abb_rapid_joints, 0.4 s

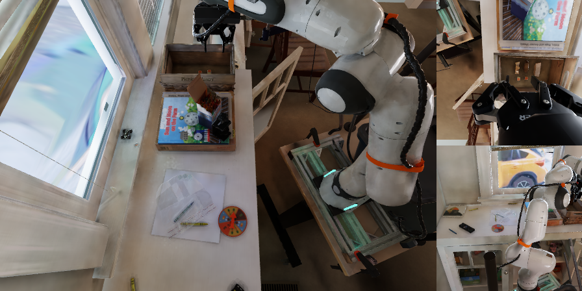R joints -43 30 -28 -65 18 90 40, 343 -593 187, 6 8 -100, 94 -33 3, 62. Camera 555 57 744, -15 -42 -89, -94 33 0
MoveAbsJ [-43.4,29.5,-27.7,-65.3,18.3,89.6,39.9], vmax, fine, tool0;
g_MoveTo 61.6;

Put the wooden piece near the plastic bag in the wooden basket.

MoveAbsJ [-43.7,32.0,-28.1,-61.4,17.3,87.8,41.3], vmax, fine, tool0;
g_MoveTo 87.8;
